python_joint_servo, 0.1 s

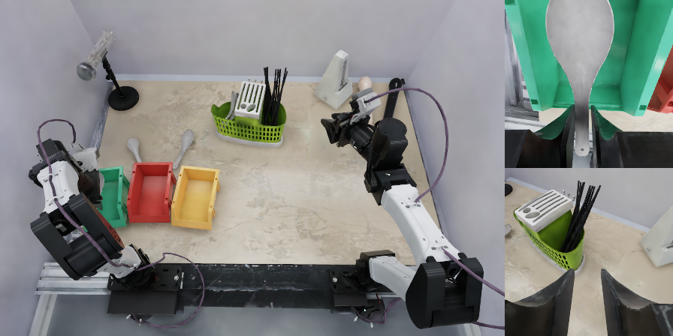R joints 5 62 42 15 -24 -2, 368 -193 279, 86 50 -10, 51 -86 -1, 30. L joints 38 82 54 -52 3 26, 191 462 91, 19 8 -98, 19 -98 -4, 14. Camera -152 11 975, 47 0 -88, 1 -100 0
right.servo_j([0.088, 1.087, 0.725, 0.254, -0.421, -0.033])
right.gripper.move(0.030)
left.servo_j([0.667, 1.429, 0.950, -0.900, 0.057, 0.458])
left.gripper.move(0.014)

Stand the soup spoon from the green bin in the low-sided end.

right.gripper.move(0.031)
left.servo_j([0.669, 1.415, 0.948, -0.934, 0.068, 0.481])
left.gripper.move(0.000)
